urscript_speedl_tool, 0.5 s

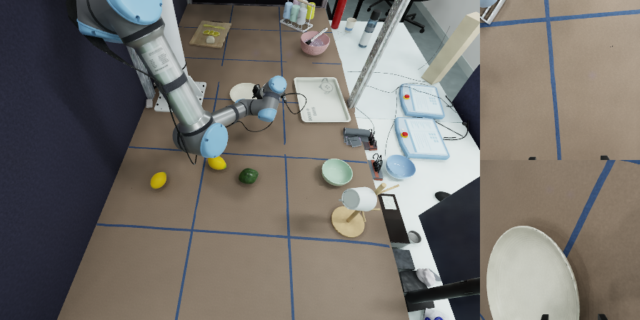R 86 936 1035, -26 80 54, 35 60 -72, 48. L 119 781 1894, -9 100 2, -15 1 -99, 62. Camera 1000, 0 82 57, 100 0 0

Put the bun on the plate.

speedl(in_tool([0.001, -0.007, -0.009, 0.00, 0.00, 0.00]), a=5) # right
rq_move(116) # right
speedl(in_tool([0.000, 0.000, 0.000, 0.00, 0.00, 0.00]), a=5) # left
rq_move(76) # left
